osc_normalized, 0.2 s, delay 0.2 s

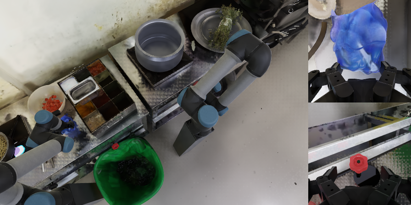R 280 -590 -156, 38 40 -83, 2 90 44, 85. L 382 312 15, 0 0 -100, 7 -100 0, 67. Camera -156 -51 1214, 34 -18 -92, -47 -88 0

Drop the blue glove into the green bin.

[0.000, 0.000, 0.000, 0.000, 0.000, 0.000, -0.99, -0.028, -0.002, 0.052, 0.000, 0.000, 0.000, -0.25]
